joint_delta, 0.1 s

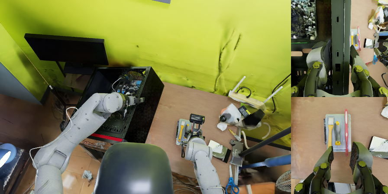R joints -82 -62 76 -120 -75 31 75, 436 -258 203, 61 -7 -79, -11 -99 -1, 32. L joints 36 -66 -49 -91 18 33 -61, 540 32 325, 45 -54 -72, -19 -84 51, 28. Camera 70 -29 1368, 42 3 -91, 9 -100 1

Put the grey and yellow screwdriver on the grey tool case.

R506520487500516518495501 L491472544499539521516472
